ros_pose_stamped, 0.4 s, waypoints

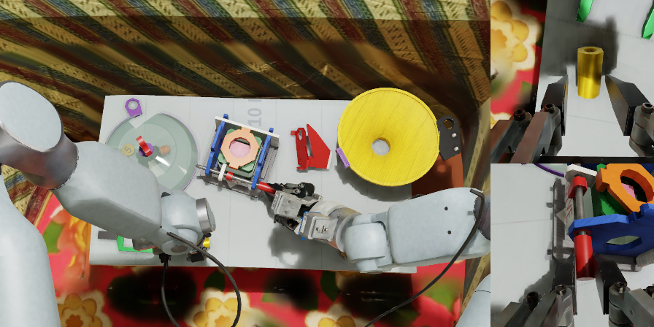R 412 -33 68, 44 59 -67, 89 -22 40, 16. L 295 99 20, 2 -7 -100, 96 27 0, 33. Camera 117 -5 1316, 27 2 -96, 7 -100 0
right_pose: {position: {x: 0.4118, y: -0.0326, z: 0.0677}, orientation: {x: -0.670, y: -0.622, z: -0.398, w: 0.073}}
right_gripper: {position: 0.0158}
left_pose: {position: {x: 0.2951, y: 0.0994, z: 0.0201}, orientation: {x: 0.602, y: 0.798, z: -0.023, w: 0.032}}
left_gripper: {position: 0.0332}

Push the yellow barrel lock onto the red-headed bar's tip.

right_pose: {position: {x: 0.4118, y: -0.0326, z: 0.0678}, orientation: {x: -0.670, y: -0.622, z: -0.399, w: 0.073}}
right_gripper: {position: 0.0000}
left_pose: {position: {x: 0.2977, y: 0.0984, z: 0.0148}, orientation: {x: 0.602, y: 0.798, z: -0.022, w: 0.034}}
